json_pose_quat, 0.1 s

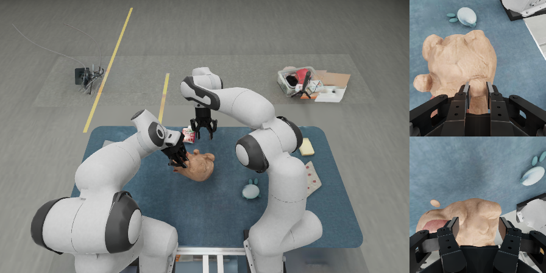R 461 29 248, -63 -5 -78, -27 -92 28, 56. L 327 122 230, -24 -51 -83, -95 31 8, 21. Camera -118 30 1163, 54 0 -84, 0 -100 0
{"right": {"position": [0.461, 0.029, 0.248], "rotation": [0.090, 0.925, -0.178, -0.323], "gripper": 0.056}, "left": {"position": [0.327, 0.122, 0.230], "rotation": [0.258, 0.570, -0.767, 0.140], "gripper": 0.021}}

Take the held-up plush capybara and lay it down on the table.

{"right": {"position": [0.480, 0.029, 0.267], "rotation": [0.093, 0.925, -0.177, -0.322]}, "left": {"position": [0.313, 0.176, 0.221], "rotation": [0.259, 0.568, -0.770, 0.134], "gripper": 0.000}}
